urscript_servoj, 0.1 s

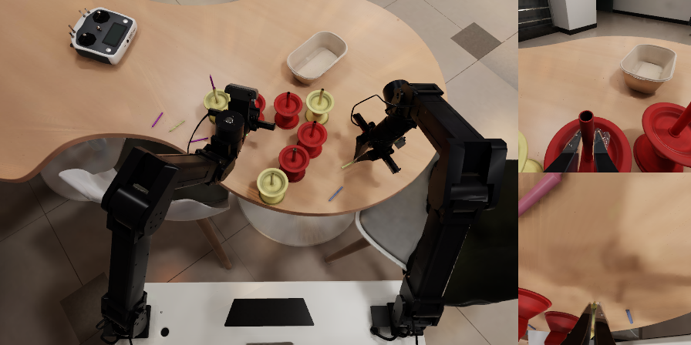R joints 0 121 92 -65 -23 60, 383 -235 39, -12 40 -91, -88 -47 -9, 3. L joints -32 123 67 44 -13 -2, 526 40 96, 92 -28 -26, -29 -96 0, 10. Camera -43 12 902, 41 1 -91, -1 -100 -1
servoj([-0.0012, 2.1202, 1.5986, -1.1306, -0.4096, 1.0500]) # right
rq_move(247) # right
servoj([-0.5616, 2.1457, 1.1640, 0.7598, -0.2317, -0.0367]) # left
rq_move(225) # left

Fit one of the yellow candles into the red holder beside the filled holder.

servoj([0.0297, 2.0775, 1.6896, -1.1940, -0.4772, 0.9130]) # right
rq_move(255) # right
rq_move(255) # left
